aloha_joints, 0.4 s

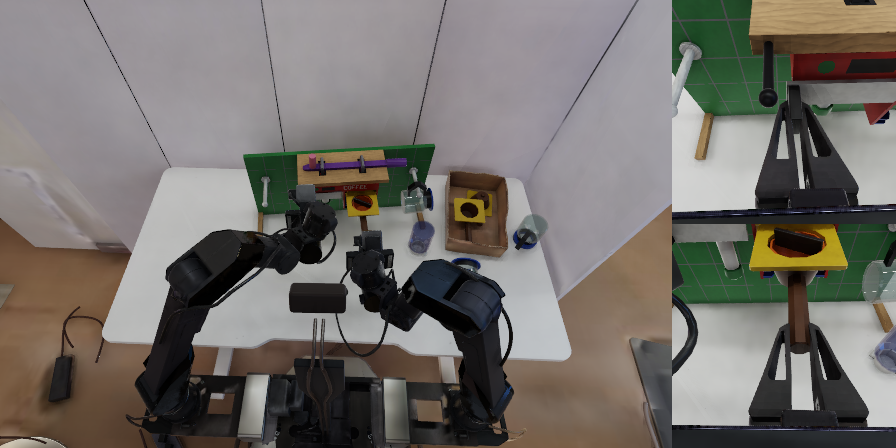R joints 51 114 -30 -63 -43 15, 346 -89 180, 96 9 -25, 9 -100 0, 16. L joints -46 123 -70 -26 48 -22, 434 53 203, 94 8 -34, 9 -100 1, 8. Camera -170 -31 992, 57 2 -82, 3 -100 0
[-0.810, 2.140, -1.218, -0.448, 0.840, -0.388, 0.08, 0.884, 1.981, -0.528, -1.096, -0.743, 0.262, 0.16]

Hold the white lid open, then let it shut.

[-0.810, 2.140, -1.218, -0.448, 0.840, -0.388, 0.00, 0.832, 2.015, -0.596, -1.078, -0.692, 0.237, 0.00]
